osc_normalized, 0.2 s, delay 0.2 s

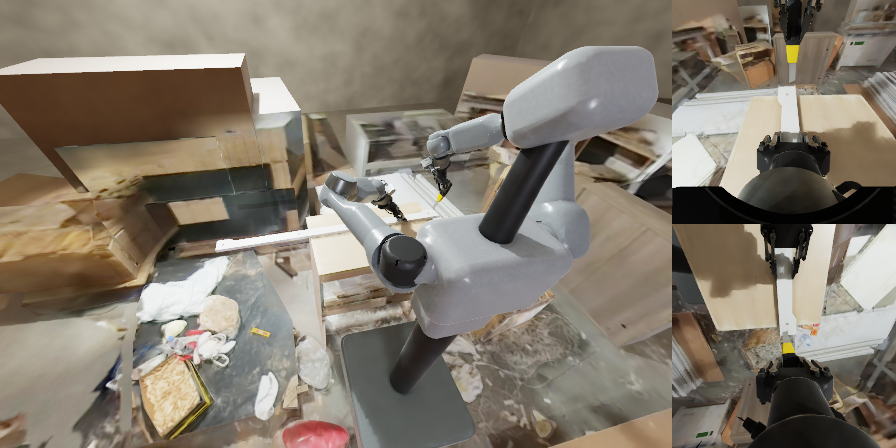R 552 -286 162, 8 -40 -91, 100 1 9, 34. L 556 -119 14, 2 -71 -71, -100 -2 0, 44. Camera -317 438 867, 72 -15 -68, -20 -98 1

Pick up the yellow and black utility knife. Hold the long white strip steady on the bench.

[-0.170, 0.165, -0.029, 0.235, 0.025, -0.003, 1.00, 0.001, 0.143, 0.003, -0.004, -0.002, 0.000, 1.00]
